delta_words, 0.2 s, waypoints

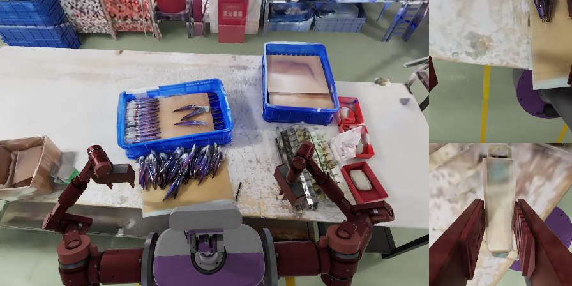R 296 1139 485, 0 100 0, 38 0 -93, 19. L -443 1075 513, 1 100 2, 100 -1 4, 92. Camera 1221, -2 82 57, 100 2 0

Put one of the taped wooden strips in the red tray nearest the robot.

R right 5 up 4 away 1 tipaway 0 close 19 L tipaway 0
